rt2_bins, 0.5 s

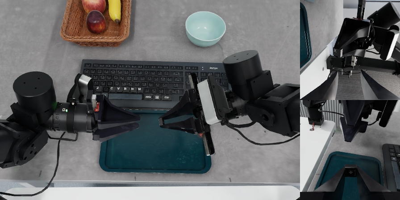R 188 -30 128, -9 92 -38, 99 13 8, 14. L 176 37 155, -3 -99 -12, 2 -12 99, 27. Camera -33 5 623, 48 0 -87, -1 -100 0

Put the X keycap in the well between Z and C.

0 121 127 139 163 142 115 234 125 119 128 118 128 128 173
